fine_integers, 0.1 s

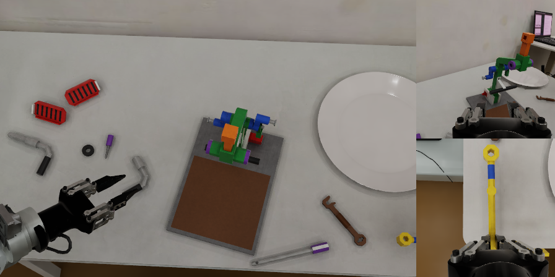R 394 -528 62, -2 8 -100, 100 6 -1, 12. L 406 174 221, 63 -68 -37, -68 -71 16, 40. Camera 113 -1 1092, 42 3 -91, 8 -100 0
39377,-52810,6155,-21056,-22359,-767,1168,40598,17409,22064,21139,-7211,13260,3967

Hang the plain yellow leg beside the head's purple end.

39453,-52036,6284,-20741,-22698,-827,0,40543,17000,21912,21088,-7533,13482,3988
